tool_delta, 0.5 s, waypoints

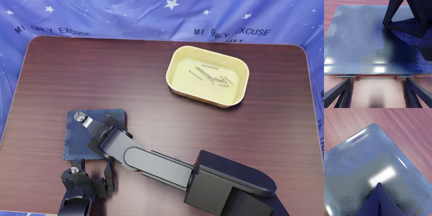R -211 671 151, -51 78 37, 58 -1 81, 0. L -227 695 52, -2 65 76, 100 0 3, 88. Camera 723, -3 95 31, 100 4 0

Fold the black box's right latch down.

R501500501500500500500 L490498494500499500501
